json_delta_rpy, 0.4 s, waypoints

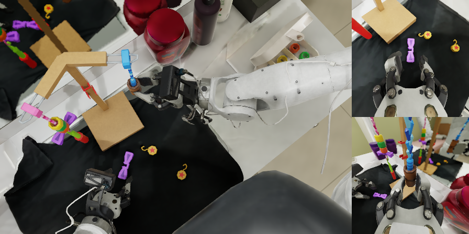R 460 -82 205, 70 71 -8, 71 -70 1, 27. L 330 97 44, 47 -64 -60, -77 -63 7, 44. Camera 211 -7 980, 17 -13 -98, -61 -79 0

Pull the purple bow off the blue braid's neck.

{"right": {"position": {"x": -1.7, "y": 0.7, "z": -26.0}, "rotation": {"roll": -0.1, "pitch": 0.2, "yaw": 0.2}, "grip": 0.00}, "left": {"position": {"x": 0.1, "y": -0.2, "z": 0.1}, "grip": 0.37}}
